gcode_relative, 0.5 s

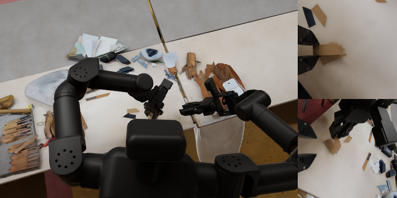R 345 -141 122, 0 76 -66, 76 -42 -49, 33. L 317 13 54, -5 8 -100, -39 -92 -6, 22. Camera -45 8 1295, 34 2 -94, 10 -99 2

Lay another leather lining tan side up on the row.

T1 G91 G1 X0.0 Y0.0 Z0.0 A0.0 B0.0 C0.0 S34.0
T2 G91 G1 X-4.5 Y-28.0 Z-8.6 A1.9 B-1.8 C19.7 S12.2
